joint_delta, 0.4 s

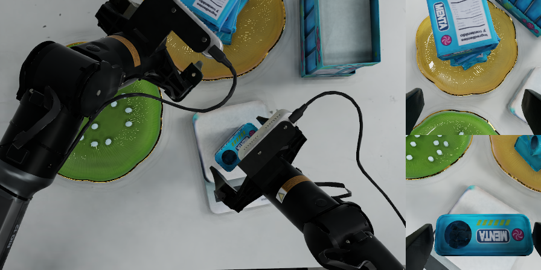R joints 37 81 -38 26 11 -32, 269 -71 117, 45 45 -77, 71 -71 0, 100. L joints -27 112 -105 -11 60 23, 421 27 203, 33 -34 -88, -74 -68 -1, 99. Camera 288 -29 805, 0 2 -100, -4 -100 -2

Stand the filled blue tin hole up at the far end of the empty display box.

R500508505534491468474 L500500500500500500501
